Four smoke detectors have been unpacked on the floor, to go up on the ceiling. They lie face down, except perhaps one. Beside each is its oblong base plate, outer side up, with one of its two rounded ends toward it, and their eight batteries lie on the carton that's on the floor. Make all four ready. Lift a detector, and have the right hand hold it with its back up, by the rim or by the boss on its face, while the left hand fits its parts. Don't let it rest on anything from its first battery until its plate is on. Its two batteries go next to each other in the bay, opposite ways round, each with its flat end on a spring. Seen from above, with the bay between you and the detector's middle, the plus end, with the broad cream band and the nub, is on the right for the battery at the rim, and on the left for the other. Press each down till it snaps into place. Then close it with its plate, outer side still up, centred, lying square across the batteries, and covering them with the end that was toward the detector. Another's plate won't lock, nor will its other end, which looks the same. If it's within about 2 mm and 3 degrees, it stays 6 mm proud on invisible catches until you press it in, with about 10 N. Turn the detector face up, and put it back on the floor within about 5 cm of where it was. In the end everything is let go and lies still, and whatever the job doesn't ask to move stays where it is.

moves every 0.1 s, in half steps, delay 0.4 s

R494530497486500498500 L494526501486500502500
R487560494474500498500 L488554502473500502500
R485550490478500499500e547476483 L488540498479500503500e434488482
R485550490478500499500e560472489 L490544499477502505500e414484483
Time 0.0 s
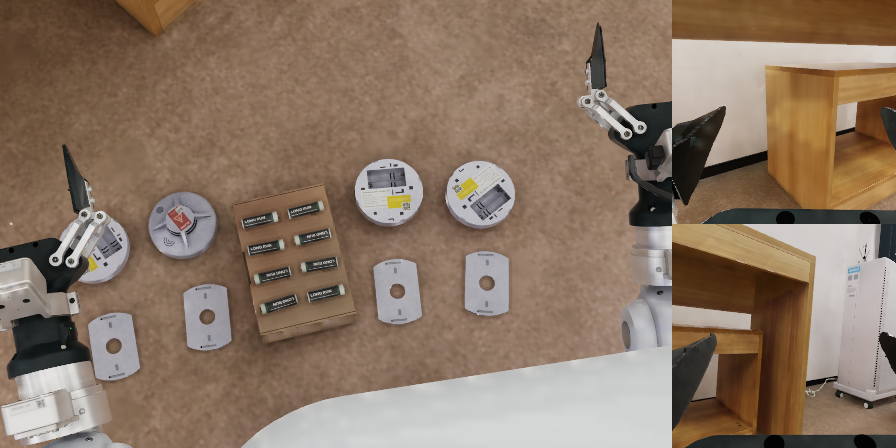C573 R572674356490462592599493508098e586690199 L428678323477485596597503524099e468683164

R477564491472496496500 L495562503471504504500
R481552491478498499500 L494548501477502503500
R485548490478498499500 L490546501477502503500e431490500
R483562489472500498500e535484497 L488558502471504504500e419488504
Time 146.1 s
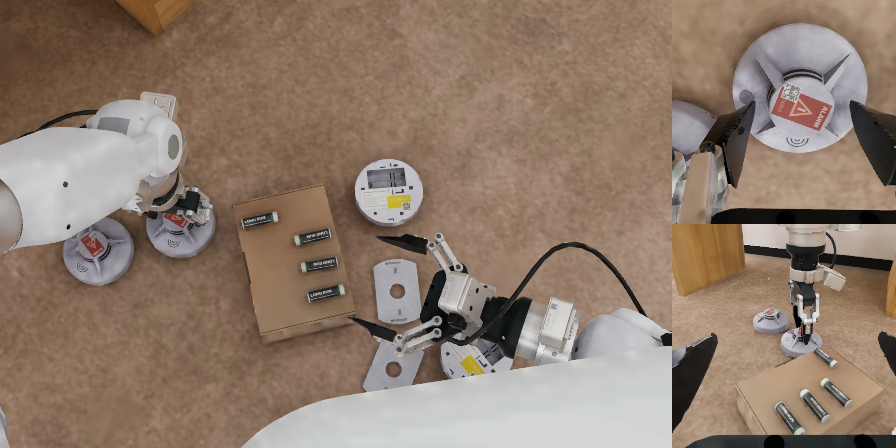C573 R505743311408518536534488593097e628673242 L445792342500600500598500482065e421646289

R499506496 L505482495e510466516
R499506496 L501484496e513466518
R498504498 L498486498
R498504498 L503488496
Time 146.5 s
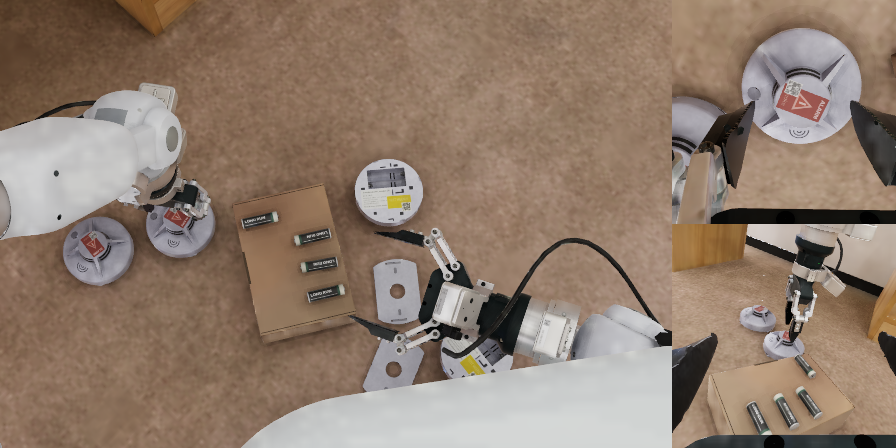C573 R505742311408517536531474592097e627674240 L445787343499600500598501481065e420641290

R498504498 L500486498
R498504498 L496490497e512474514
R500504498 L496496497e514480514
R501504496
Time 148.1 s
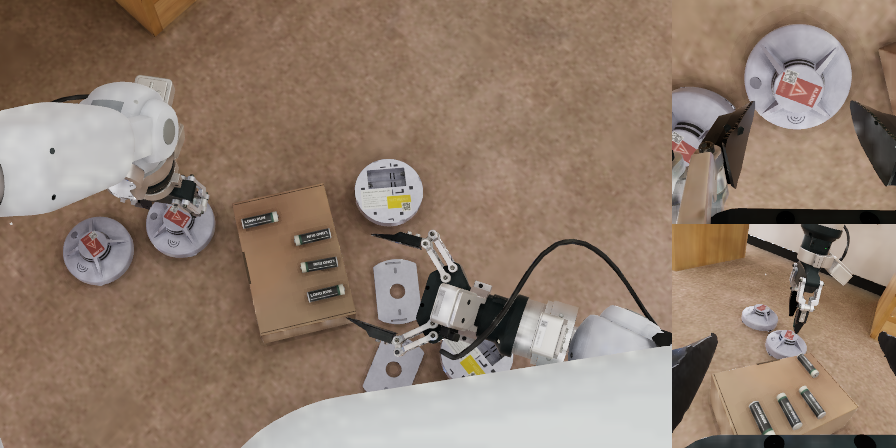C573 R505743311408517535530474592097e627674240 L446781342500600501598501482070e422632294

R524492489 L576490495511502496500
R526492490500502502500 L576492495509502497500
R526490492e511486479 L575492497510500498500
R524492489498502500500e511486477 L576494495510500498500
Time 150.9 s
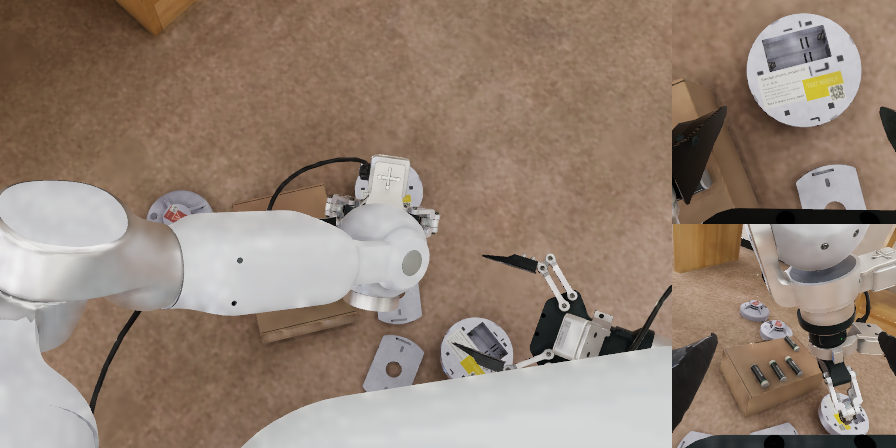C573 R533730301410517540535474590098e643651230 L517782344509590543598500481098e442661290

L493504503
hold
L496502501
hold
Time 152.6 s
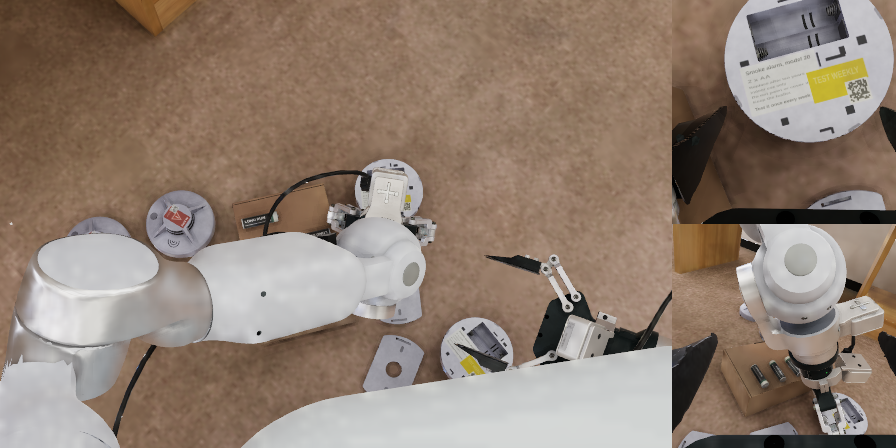C573 R534729301410517540535474590098e643650228 L518795347509589544598500480098e448673282

L502500502498498500460
L500500500500500500460
L502498500500500500460
L504498501500500500460
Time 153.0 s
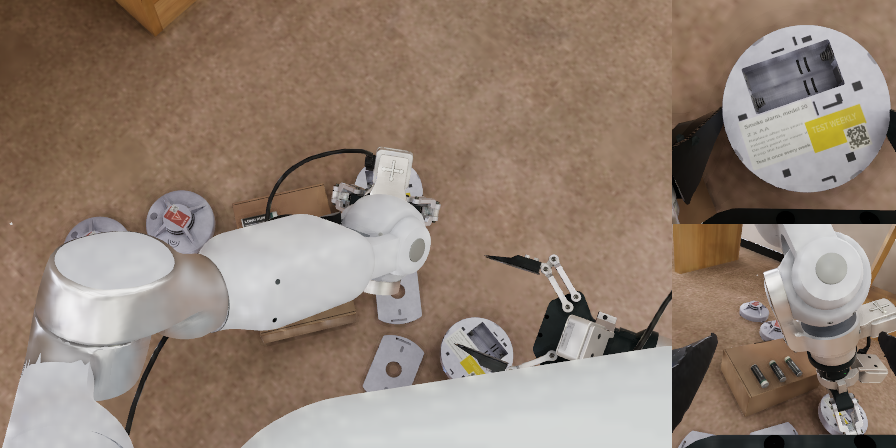C573 R534729301410517540535474590098e643650228 L519795353509589545598500480098e451673282

L502450500500500500460
L502402500
L509424507e458488500
L516474498e488510488
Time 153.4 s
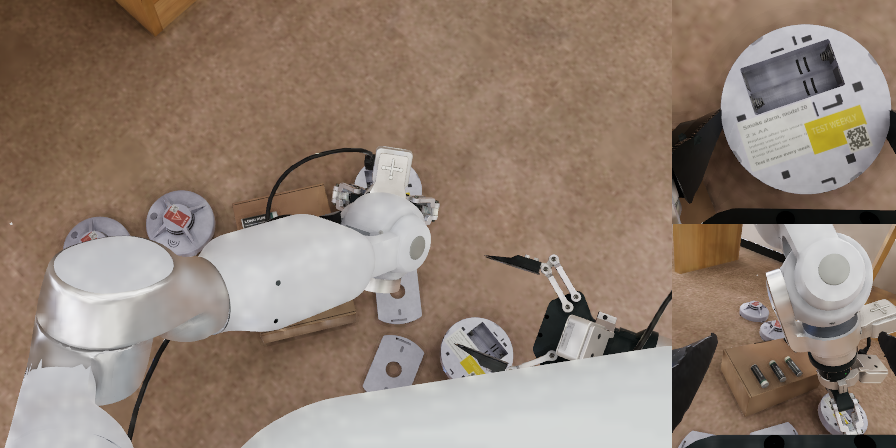C573 R534729301410517540535474590098e643650228 L519795353509589544598500480097e451674282

L506504489
hold
L497498504
L497498504
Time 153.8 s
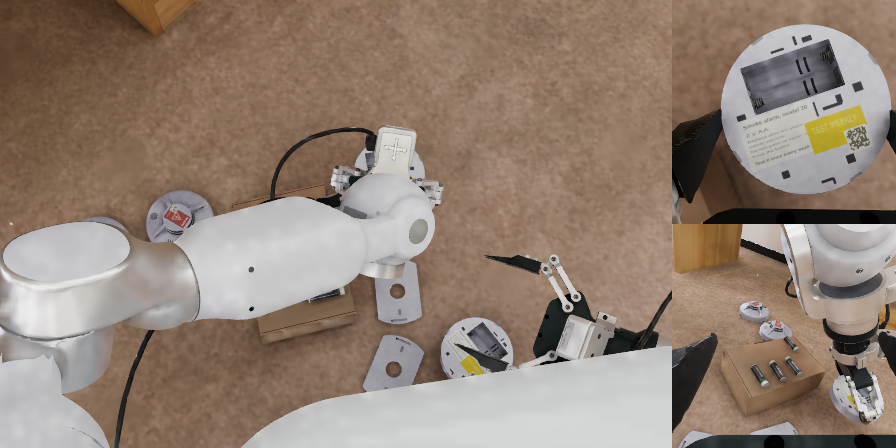C573 R534729301410517540535474590098e643650228 L518782355508589545598501480097e444670283

L497498504
hold
hold
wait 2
R487510504 L493472493503508496490
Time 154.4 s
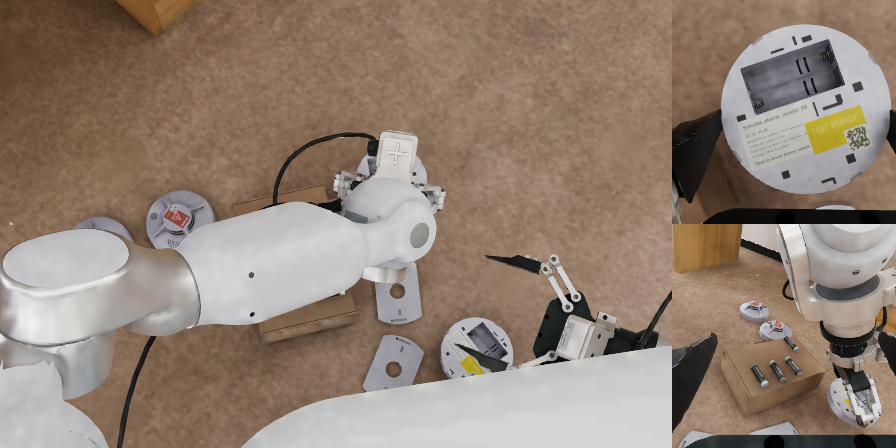C573 R534729301410517540535474590098e643650228 L519783353509589544598500480097e444672282

R475518506 L484444485505514493490
R470522510 L485434482505516493490
R470524512500498500500 L487446464505520491490
R470524514 L477458452505520491490e414484465
R471522516e471544490 L460468445505518493490e412486455
R482514510e480530487 L487478464503510494490
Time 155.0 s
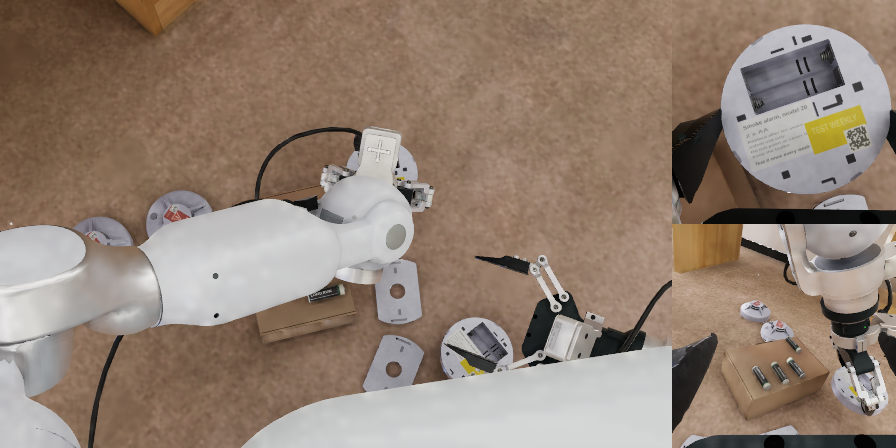C573 R530732301410517540535474590098e641654228 L515776353513588546597499475097e435668281

R482510511 L487478466503510494490
R476516511500498500500 L474472458505516491490
R468516513 L449476450507516493490
R482512513 L477484464505510495490
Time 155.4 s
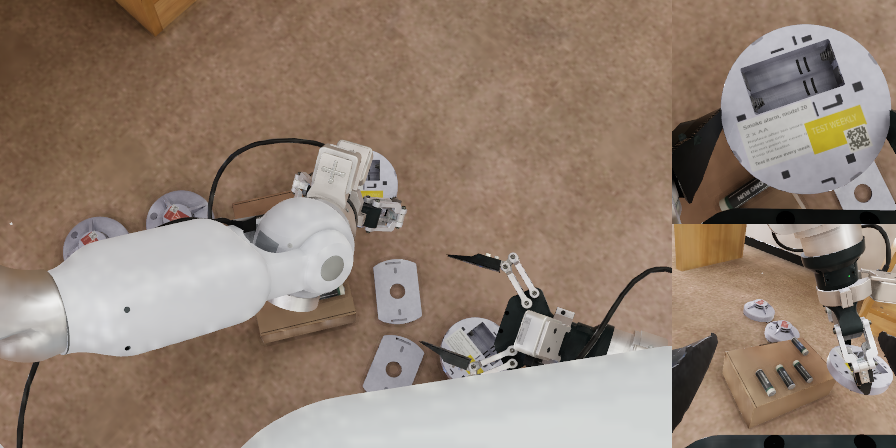C573 R524736303409517538533475591098e636662227 L508768345523585548593496463097e418663276

R478510511 L485482463503510494490
R472516512 L472472457507514493490
R466516513500498500500 L449474450509516493490e435470436
R480510509e479524495 L477486464503510494490e462488456
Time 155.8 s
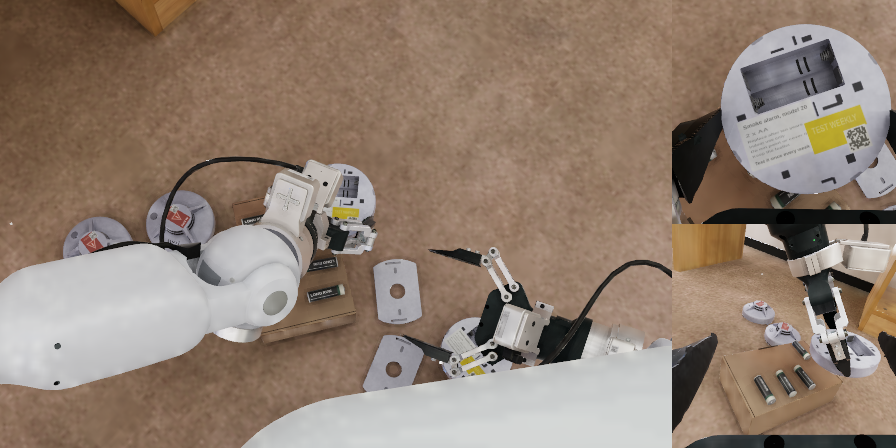C573 R519738305409517538533475591098e632667227 L501763338530582549589494455097e406658269

R480506511e479524495 L486482461503508494490
R474510514 L484466455509514491490
R468510513500498500500 L469472447507512493490
R478506511 L486482461505508497490
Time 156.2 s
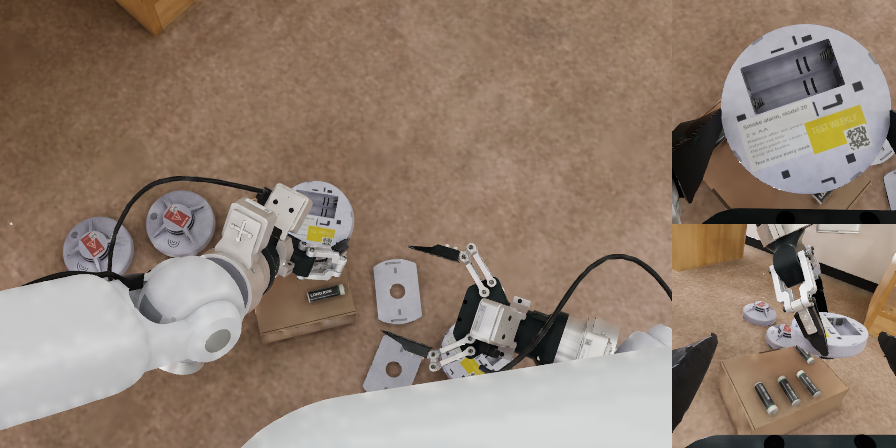C573 R514740307409517537532475591098e628672228 L494759331538578550584493447097e396652261

R484504512 L514480474503506496490
R483506508 L526480476503506496490
R483506508 L526482478503506496490
R487506506 L519488481
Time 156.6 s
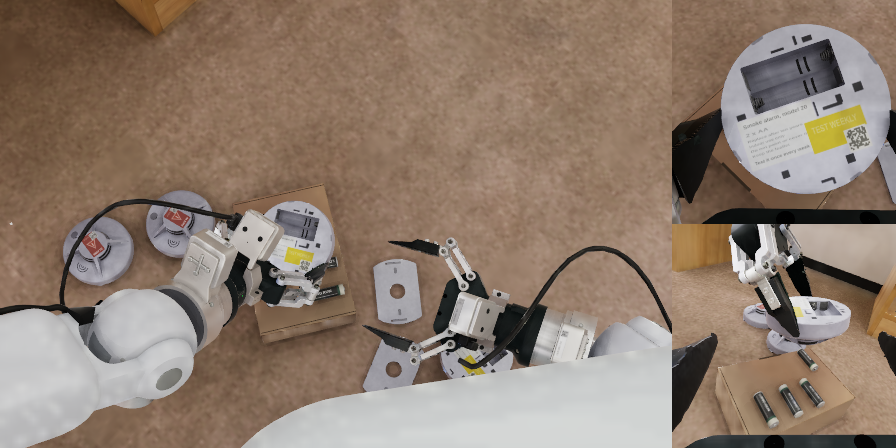C573 R509742308408517536532475592098e625676227 L489754324544574551580493441097e389648253

R491506507 L516490484502502498490
R491504505 L514492486e498508490
R493504505 L515494484500502498490e498508488
R493504503 L514492488
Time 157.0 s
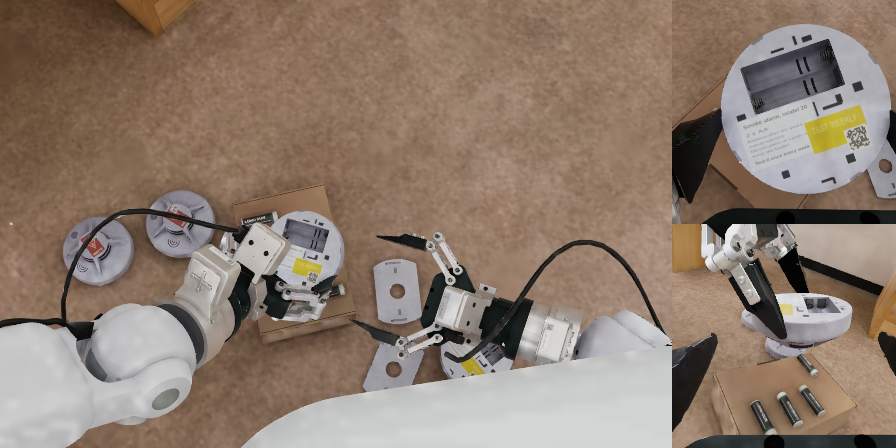C573 R505742310408517536532475592098e622678229 L492750319548572550577493437097e388647251

R493506503 L512492490500502498490
R493504503e488510496 L512494490
R495504503e490508497 L507496491
R501502504 L505498493
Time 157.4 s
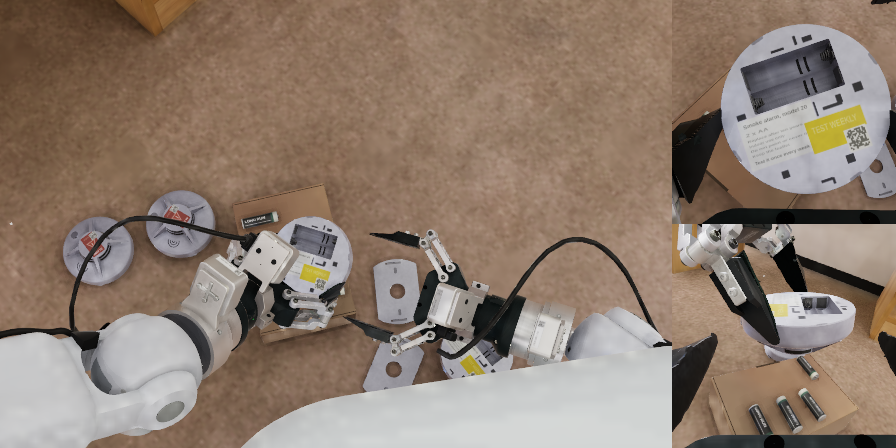C573 R503743311408517536532475592098e621680229 L494749317548571551577494436097e388648249

R502504500 L503500494
R502504500 L503502496
R504504501 L503502496
R502504500 L503502496
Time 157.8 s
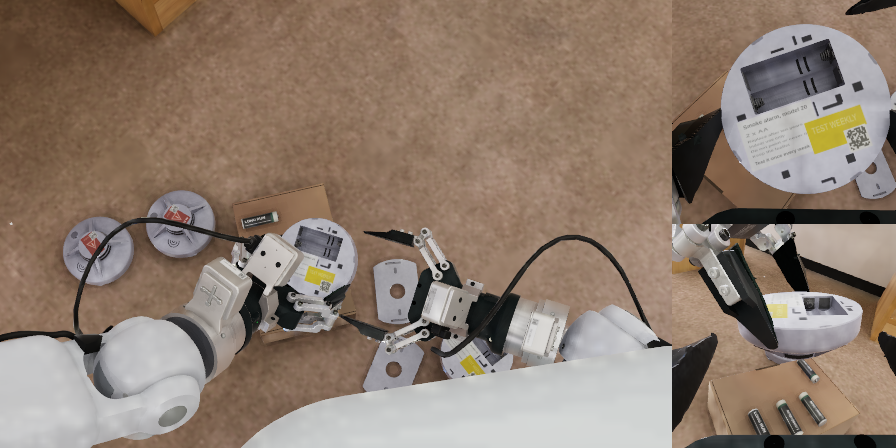C573 R502743311408517536531475592098e619681229 L496747316549571551576493436097e388648249

hold
hold
hold
R485504508502496500500
R468508513
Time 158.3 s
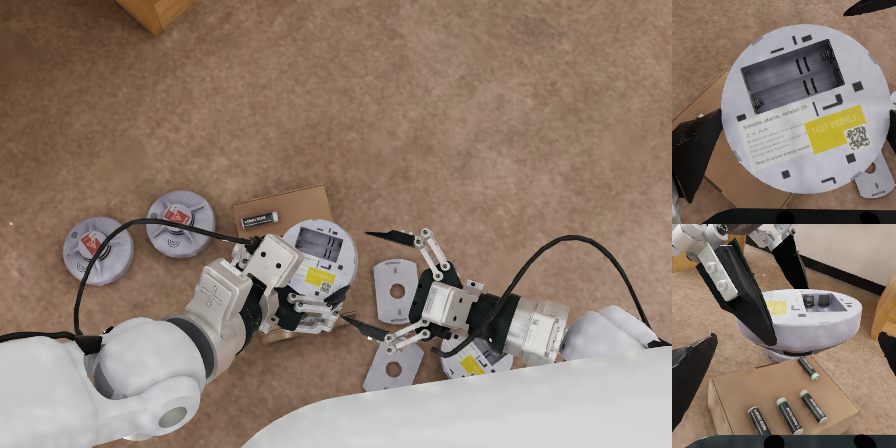C573 R502743311408517536531475592098e619681229 L496748316549571551576493436097e388648249

R461504518504498501500
R464504513
R472504512
R483500508
R487500506
R487502506
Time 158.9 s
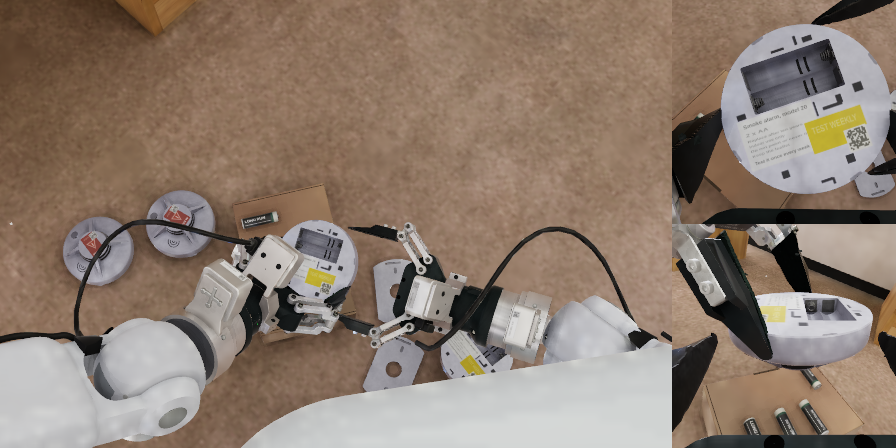C573 R497745314408517534529473592098e615684231 L496748316549571551576493436097e388648249

R483502506
R483502506
R483500506
R485500506
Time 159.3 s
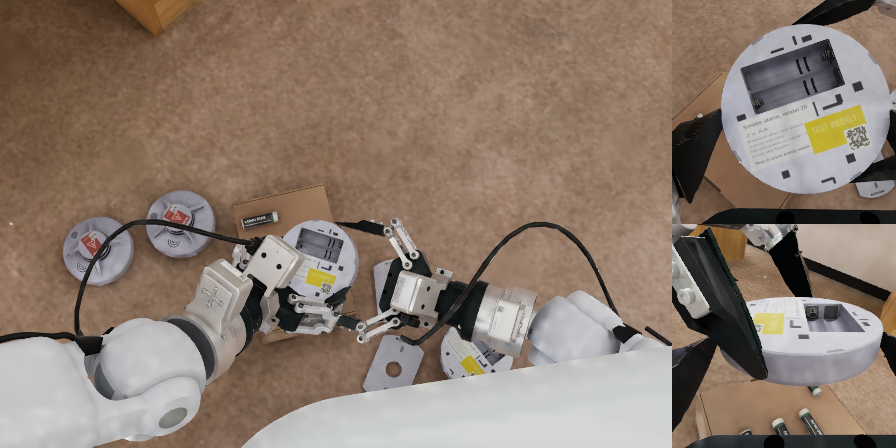C573 R494745315408517535529473592098e613686232 L496748316549571551576493436097e388648249

R491500505500500502460
R496500501500500500460
R498500502500500500460
R498498502500500500460
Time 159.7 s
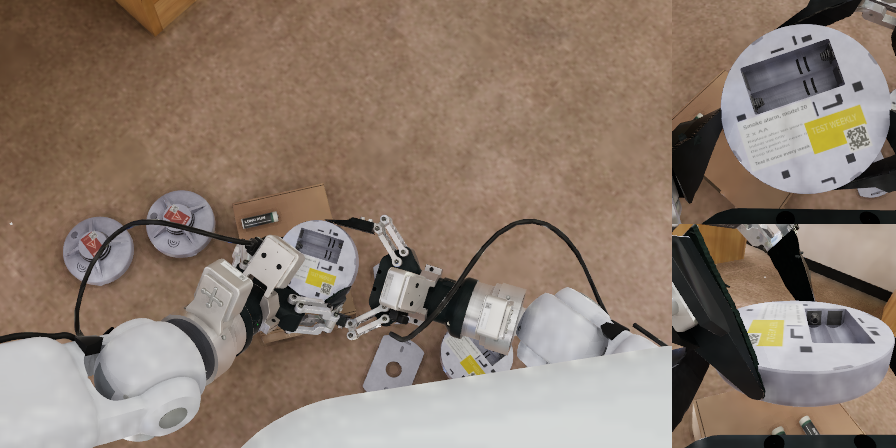C573 R491746316408517535529473592098e611687233 L496748316549571551576493436097e388648249

R498498500500500500460
hold
hold
hold
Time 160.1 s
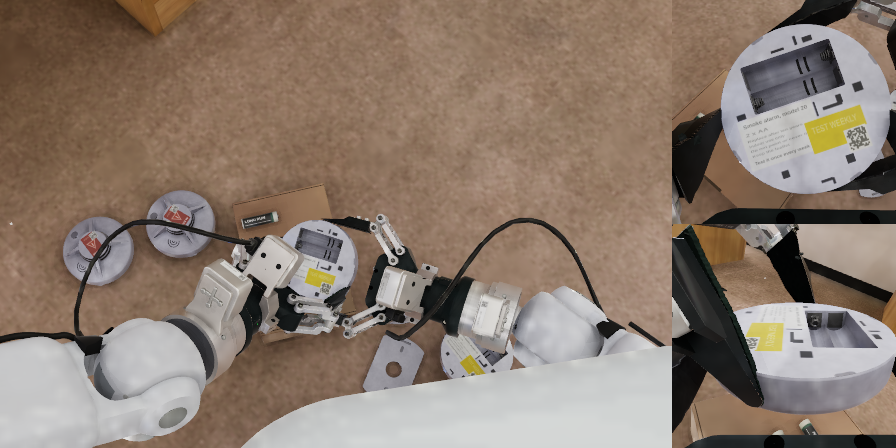C573 R490746316408516534529473592097e610688234 L496748316549571551576493436097e388648249

hold
L500498500500500498514
hold
hold
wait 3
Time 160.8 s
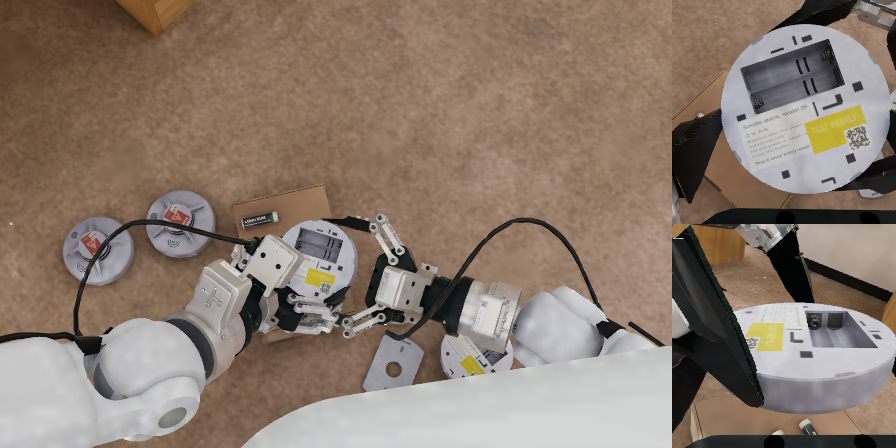C573 R490746316408516535530473592097e610688234 L496748316549571551576493436097e387648249

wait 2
L488488486
L478474474
L478462474
L480456483
R525496494495500503490 L466478483499514508460
R551490483489502504490 L449506478498528516460
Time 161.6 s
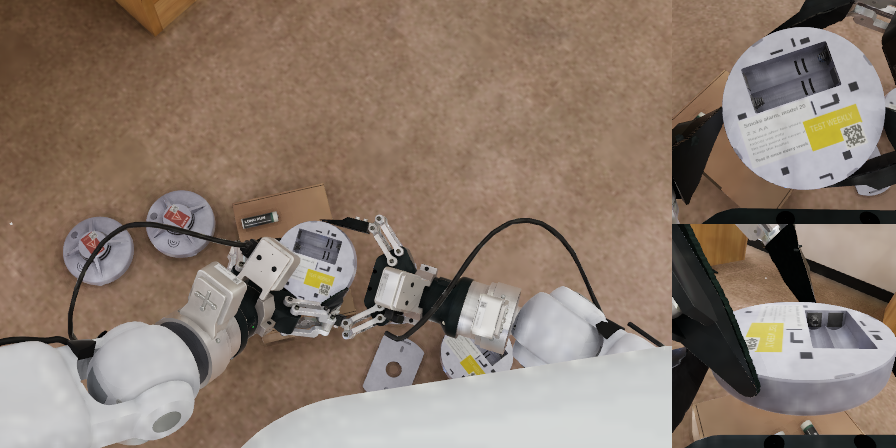C573 R490746316407516534529473592097e610688234 L495747315550570551576493436098e387647248

R562496477488504502490 L460544498499528518460
R554494474488502502490 L485568516498526516461
R537496479490500502490 L498558516499520510473e518526531
R541494484491500503490 L495558521501520510485e518528529
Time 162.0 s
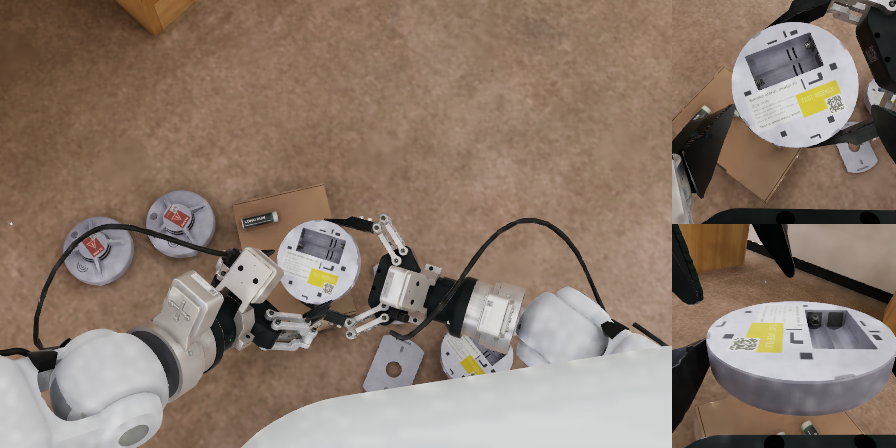C573 R491745316407515534530475592097e611687233 L492739309552571547572493431089e382640241

R546492478490502502490 L499570518498526512500
R541496482492502501490e522480477 L501556520499520508500
R539496480491500503490e518480476 L495558519499518508500
R541492482489502504490 L498564514499522508500
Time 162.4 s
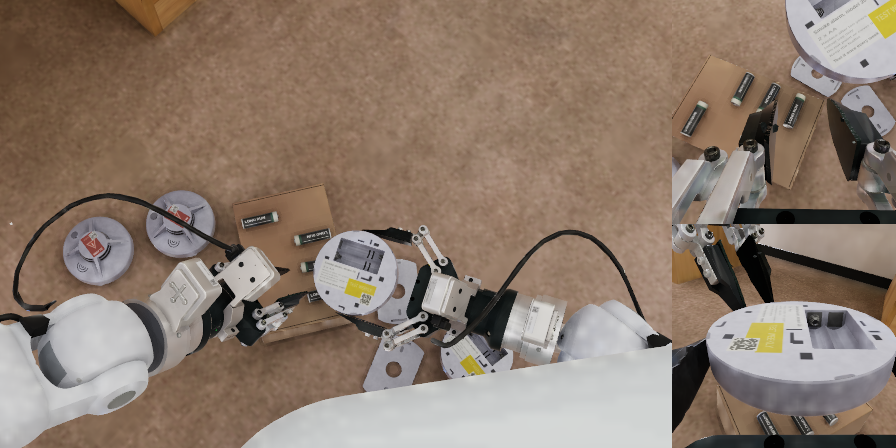C573 R501744312408516535532484593097e618682230 L489748309554576536558498418035e383640245

R541496484492502501490 L498558516501520508500
R531496484494502501490 L492548513501514506500
R524496487494500501490 L495538509499510504500
R518498487 L495534509499508504500e515520508
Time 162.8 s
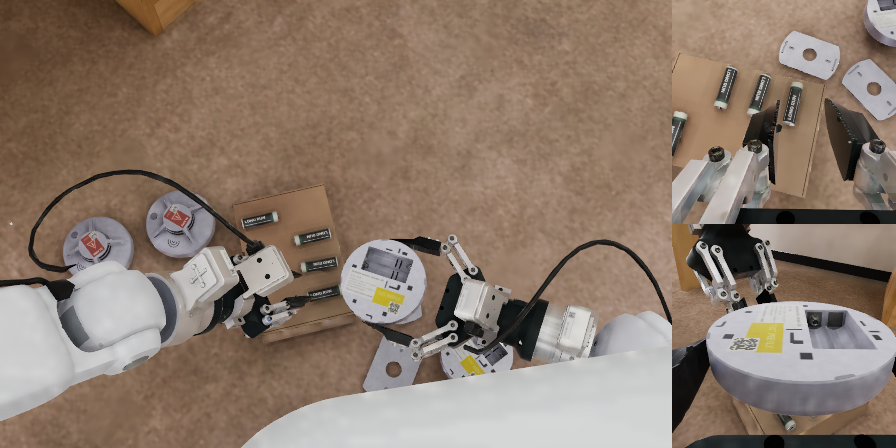C573 R510742309408516535534492594097e623677226 L491761311556580523540499408031e389645255

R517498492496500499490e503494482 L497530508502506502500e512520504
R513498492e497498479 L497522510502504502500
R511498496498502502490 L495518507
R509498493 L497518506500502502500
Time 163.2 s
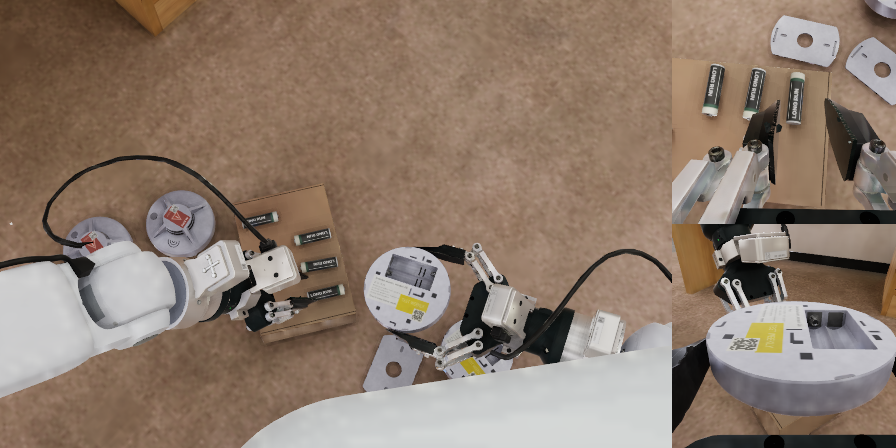C573 R516741307408517535535496594097e627673225 L492769312556581517530500405031e394648261

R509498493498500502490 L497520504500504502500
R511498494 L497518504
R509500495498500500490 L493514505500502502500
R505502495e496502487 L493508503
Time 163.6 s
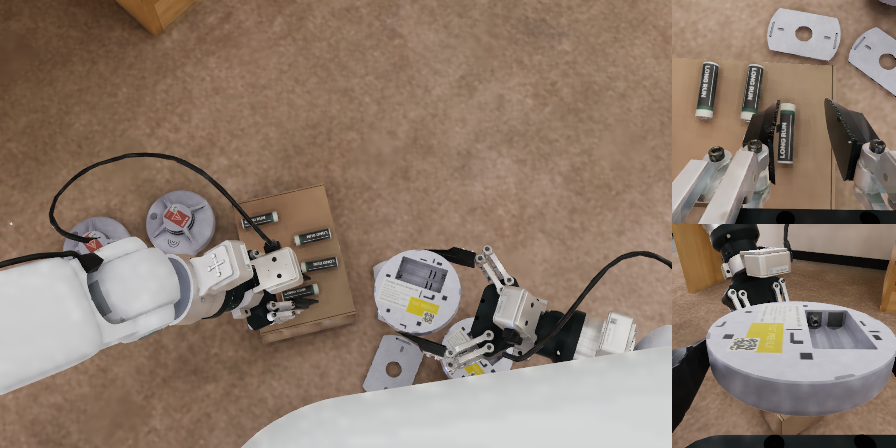C573 R519740306408517535535498593097e628672222 L493773312556581515526500403031e396651262

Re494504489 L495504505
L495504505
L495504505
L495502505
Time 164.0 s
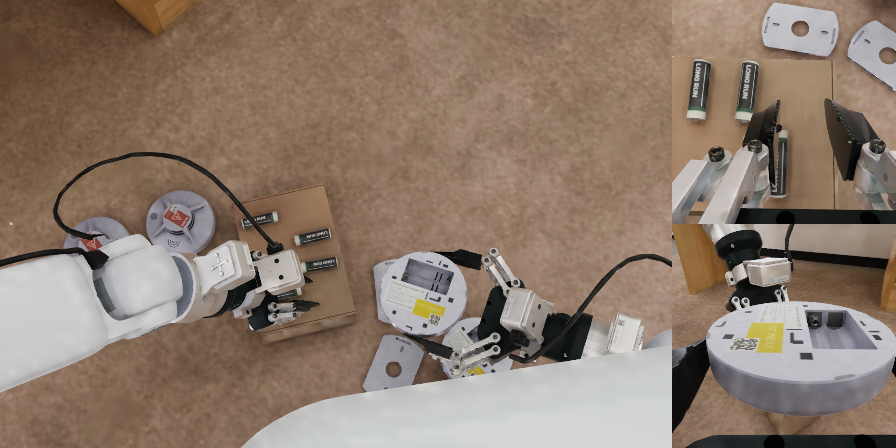C573 R520740305408517535536499593097e628671222 L493776312556582513523499403031e397652263

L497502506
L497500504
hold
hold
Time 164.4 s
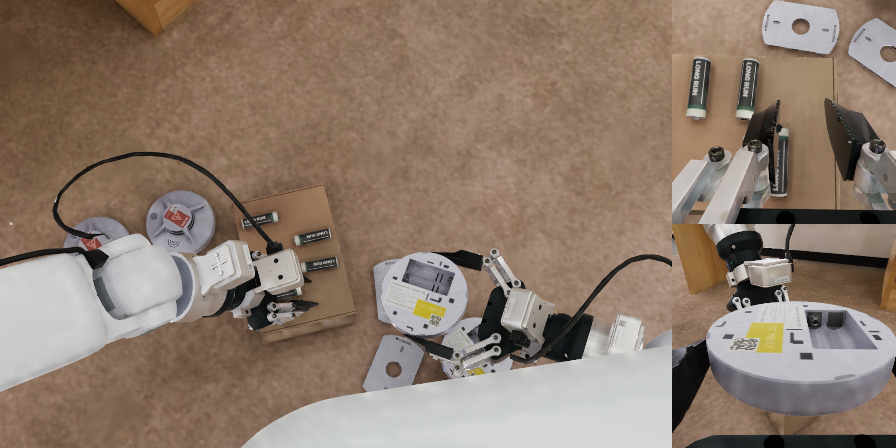C573 R520740305408517535536500593097e628672221 L493776312556582513523499403031e398652263

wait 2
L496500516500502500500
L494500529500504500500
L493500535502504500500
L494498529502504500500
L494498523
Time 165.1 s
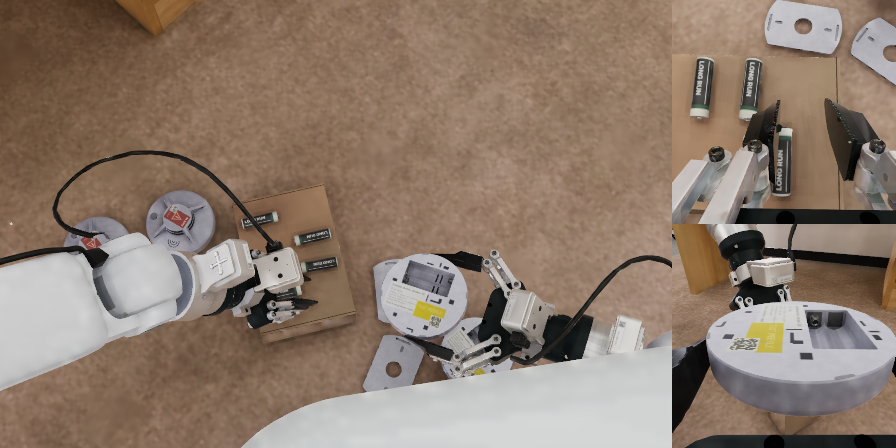C573 R520740305408517535536500593097e628672221 L492776313556582513523500403031e398652263

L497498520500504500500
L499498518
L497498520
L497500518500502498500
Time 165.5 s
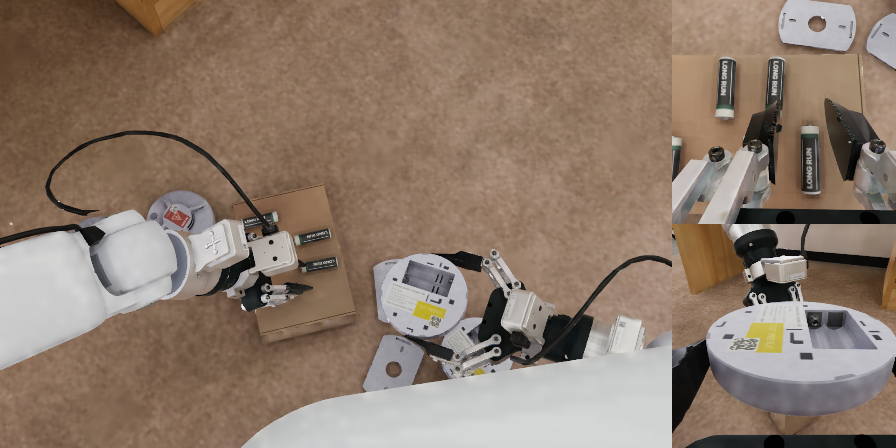C573 R520740305408517535536500593097e628672221 L491777318556582512521500402031e399652266

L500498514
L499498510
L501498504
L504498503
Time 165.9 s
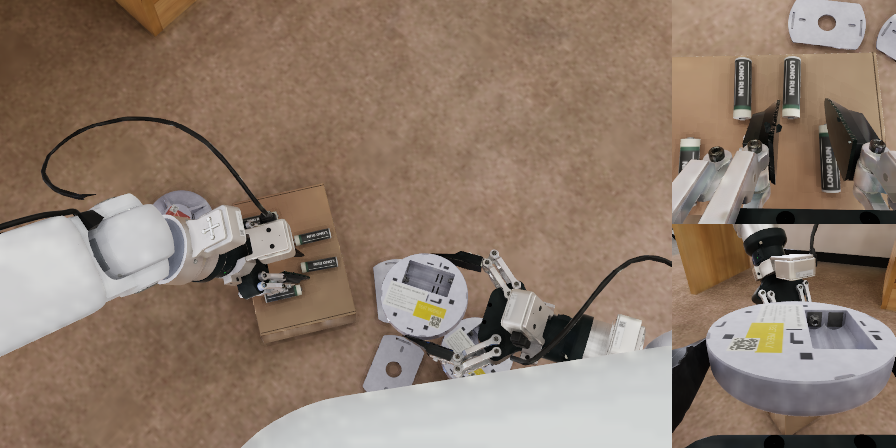C573 R520740305408517535536500593097e628672221 L490776321556582510518500402031e401652268

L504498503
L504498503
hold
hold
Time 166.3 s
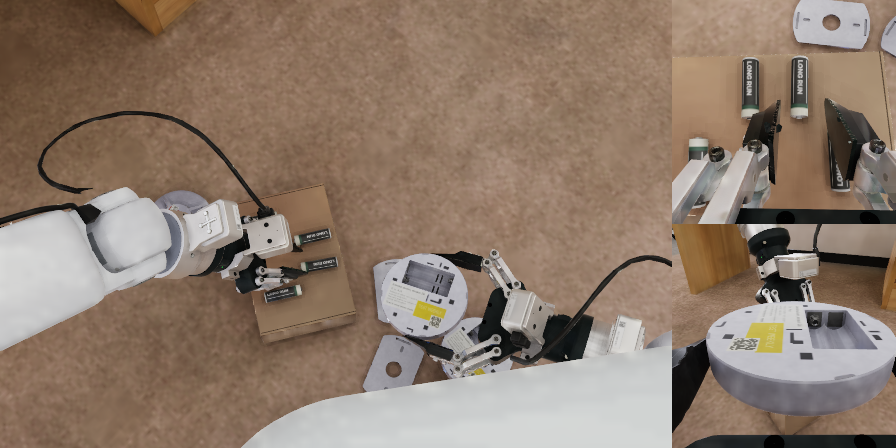C573 R520740305408517535536500593097e628672221 L489776322556582510518500402031e401652268

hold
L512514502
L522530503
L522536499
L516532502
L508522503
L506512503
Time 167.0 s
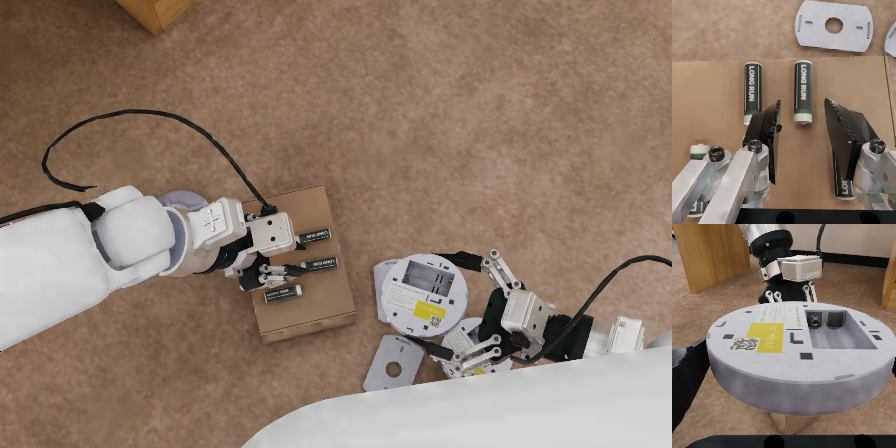C573 R520740305408517535536500593097e628672221 L492778323557582510518500402031e403653269

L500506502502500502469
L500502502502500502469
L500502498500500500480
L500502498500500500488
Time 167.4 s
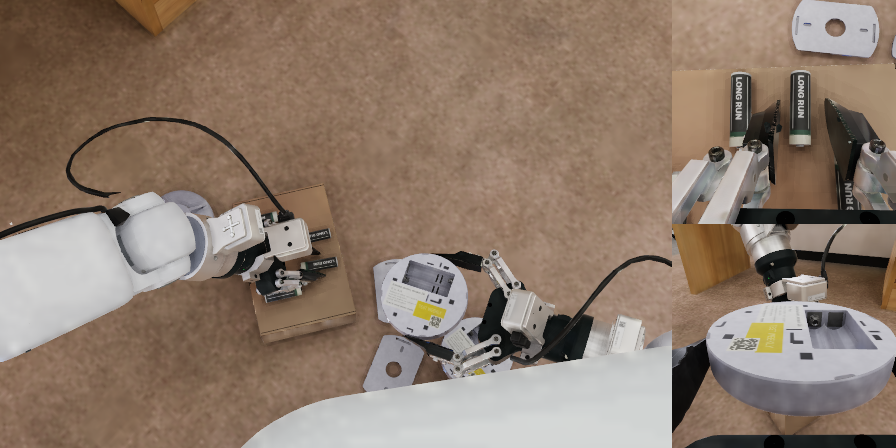C573 R520740305408517535536500593097e628672221 L495783323557582510518500402031e407657271

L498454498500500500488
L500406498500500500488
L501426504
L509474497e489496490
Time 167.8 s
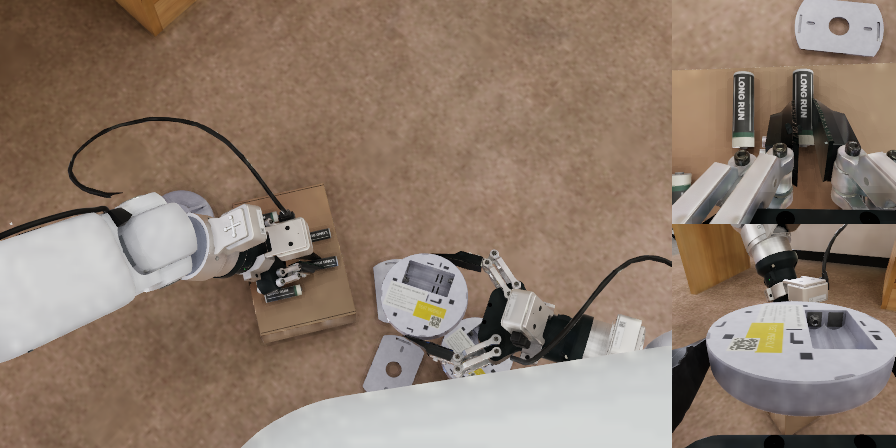C573 R520740305408517535536500593097e628672221 L495783324557582511518501402013e407656271

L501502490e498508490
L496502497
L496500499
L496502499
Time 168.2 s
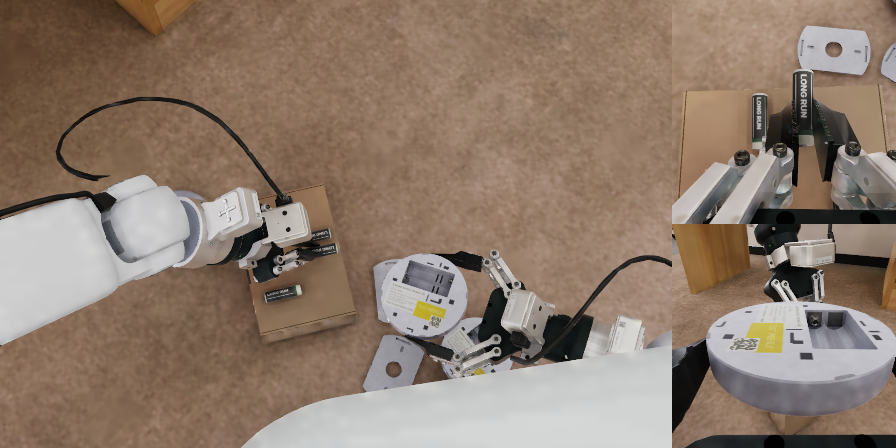C573 R520740305408517535536500593097e628672221 L495771324557582511518501402013e402651270

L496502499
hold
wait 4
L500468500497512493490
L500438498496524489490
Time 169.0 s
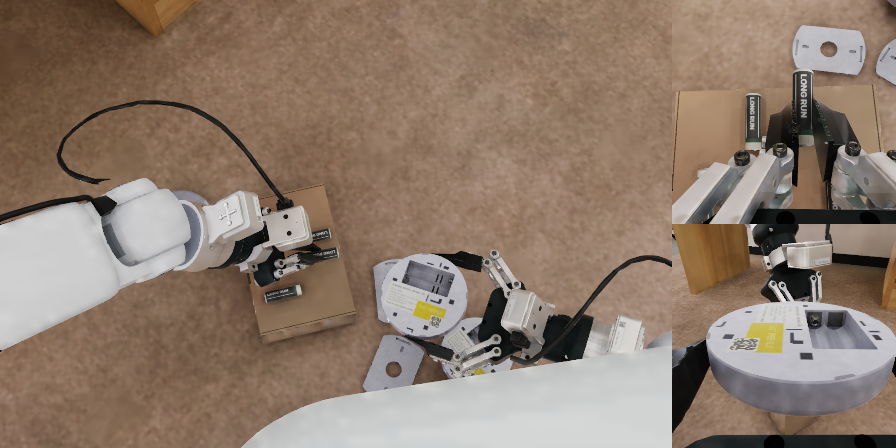C573 R520740305408517535536500593097e628672221 L495772324557582511518501402013e401651269

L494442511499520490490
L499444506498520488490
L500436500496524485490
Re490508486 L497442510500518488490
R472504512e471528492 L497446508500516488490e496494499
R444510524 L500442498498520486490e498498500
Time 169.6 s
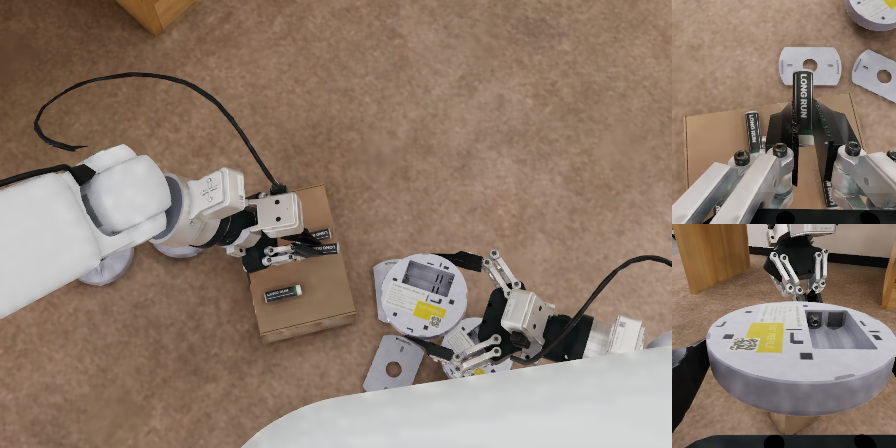C573 R520740305408517535536500593097e627672220 L496762322563577499503496400013e400647270

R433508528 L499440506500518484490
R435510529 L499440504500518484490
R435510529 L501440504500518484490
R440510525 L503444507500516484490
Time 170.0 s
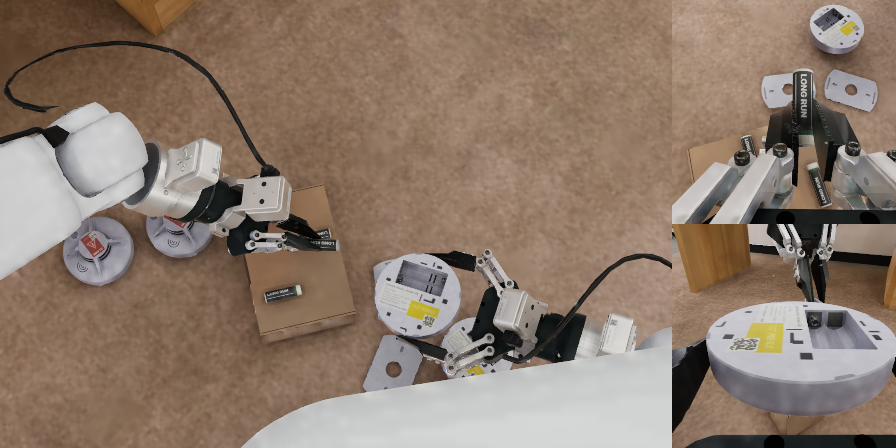C573 R519741305408518535535500594097e625674219 L495751321569572488489495401013e400644271

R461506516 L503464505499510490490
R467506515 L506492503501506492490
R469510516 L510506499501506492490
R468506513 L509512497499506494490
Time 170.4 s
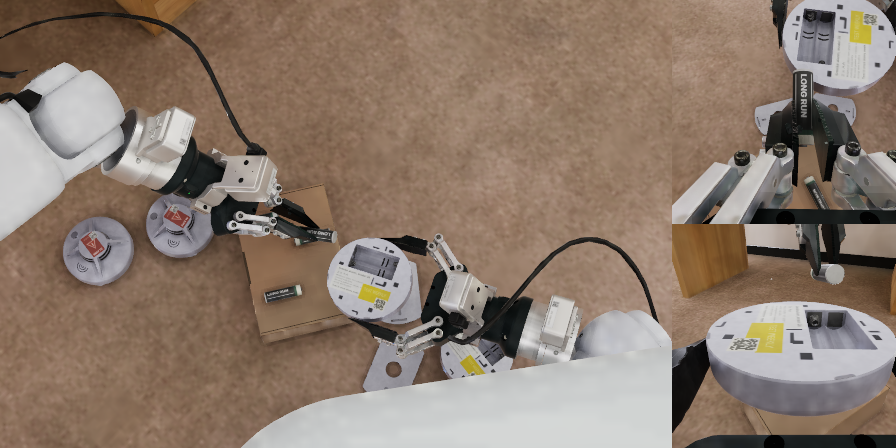C573 R505743310408518535536500593097e617682222 L495739321575563478475496403013e400643272

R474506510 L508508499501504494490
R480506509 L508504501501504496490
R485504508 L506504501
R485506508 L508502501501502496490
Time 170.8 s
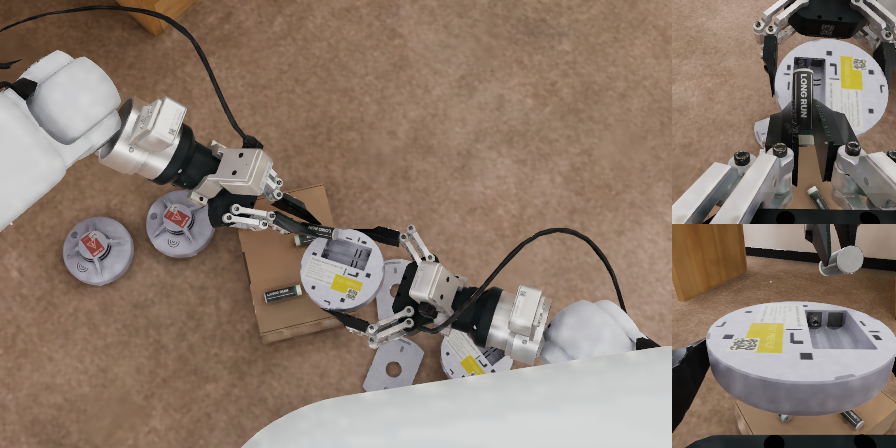C573 R497744313408517535536500593097e611686225 L495736321577557473468498405013e402644274

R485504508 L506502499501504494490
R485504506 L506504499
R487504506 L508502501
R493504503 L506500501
